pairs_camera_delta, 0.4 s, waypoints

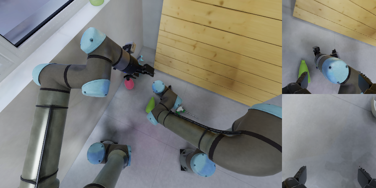R 180 17 963, 26 20 95, 11 97 -23, 87. L 24 -96 586, 56 19 81, 81 10 -58, 87. Camera 965, -4 -42 -91

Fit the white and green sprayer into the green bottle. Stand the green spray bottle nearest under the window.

R: position x=+121 y=+59 z=-27 rotation rx=-8.4 ry=+16.3 rz=+33.2 grip=+1 | L: position x=+0 y=+0 z=+0 grip=+1
